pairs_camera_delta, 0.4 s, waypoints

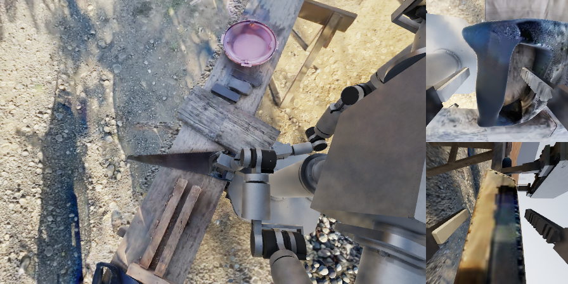R 205 70 946, -97 18 14, -18 -26 -95, 77. L 77 129 921, -9 27 96, -93 -37 2, 71. Camera 942, 0 -27 -96

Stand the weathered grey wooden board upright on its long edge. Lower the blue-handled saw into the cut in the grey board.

R: position x=-1 y=-1 z=+0 rotation rx=+0.1 ry=-0.1 rz=+0.7 grip=-61 | L: position x=+0 y=+0 z=+0 rotation rx=-0.7 ry=-0.2 rz=-0.4 grip=-63
